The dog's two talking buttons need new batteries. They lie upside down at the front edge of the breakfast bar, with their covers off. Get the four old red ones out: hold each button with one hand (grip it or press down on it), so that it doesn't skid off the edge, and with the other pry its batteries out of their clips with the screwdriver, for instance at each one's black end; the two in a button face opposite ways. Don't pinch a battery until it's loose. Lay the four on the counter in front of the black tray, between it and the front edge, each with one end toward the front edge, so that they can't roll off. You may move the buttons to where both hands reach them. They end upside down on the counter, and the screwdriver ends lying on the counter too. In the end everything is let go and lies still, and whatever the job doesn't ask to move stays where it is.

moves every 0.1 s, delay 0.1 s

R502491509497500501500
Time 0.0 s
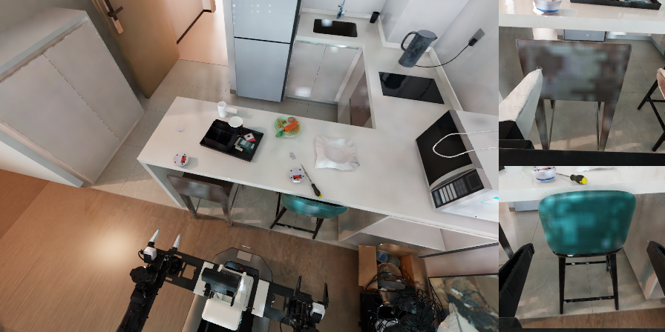C559 R560739257529498596596503471101 L398741306522498597597495478101

R505481517494501502500
R510474531489501503500
R514472542486501504500
R513477543485501504500
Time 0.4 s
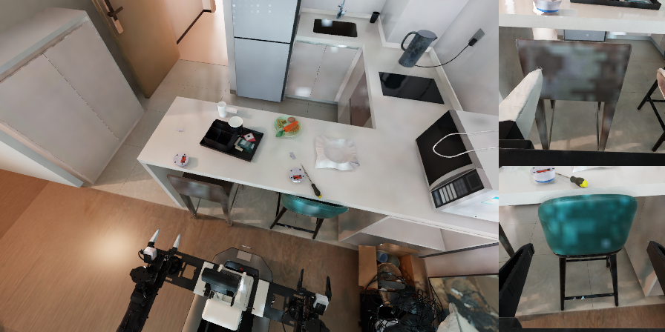C559 R562730265529506596596503471101 L398741306522498597597495478101

R511483538486501504500
R507485533489499503500
R503493534492500502500
R499500536495500501500
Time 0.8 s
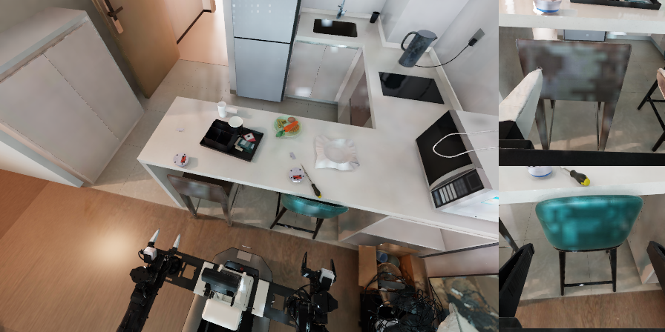C559 R566723279528521593596502470101 L398741306522498597597495478101

R492504539497498501500
R495503527
R495503527498499500500
R496501532498500500500
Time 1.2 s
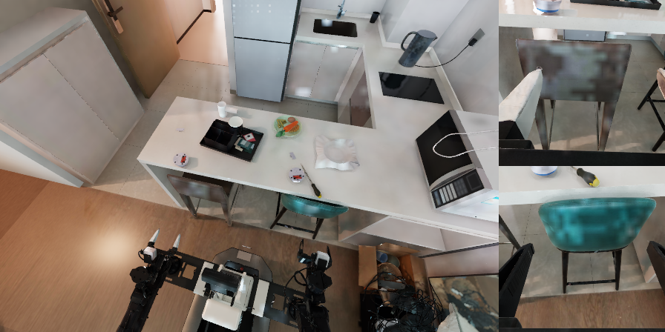C559 R564724291527526593596501472101 L398741306522498597597495478101

R494502538
R496503527
R496503527498499500500
R496500532
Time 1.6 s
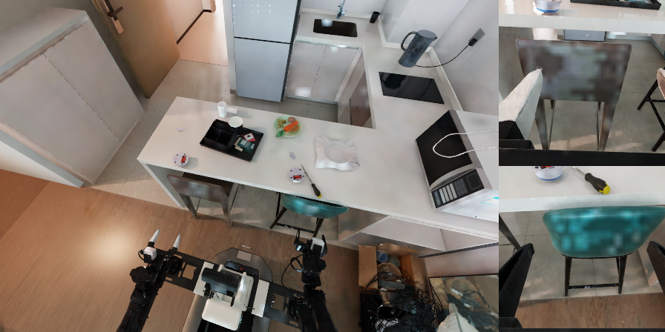C559 R562724303526528593596501473101 L398741306522498597597495478101

R495501539498500500500
R497503527
R497502527498500500500
R497500532
